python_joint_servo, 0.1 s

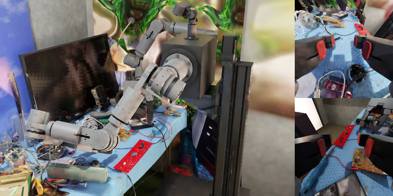R joints 5 91 93 63 -124 -74 31, 266 19 108, -33 82 -47, 93 37 0, 106. L joints -117 -63 97 -67 -87 106 92, 361 255 47, -18 -84 -50, -98 21 0, 83. Camera -420 1593 866, 35 -87 -34, -93 -37 0
right.servo_j([0.095, 1.585, 1.626, 1.108, -2.165, -1.299, 0.545])
right.gripper.move(0.106)
left.servo_j([-2.045, -1.096, 1.687, -1.176, -1.521, 1.853, 1.600])
left.gripper.move(0.083)

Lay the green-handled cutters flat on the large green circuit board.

left.servo_j([-2.036, -1.073, 1.676, -1.279, -1.528, 1.860, 1.514])
left.gripper.move(0.106)
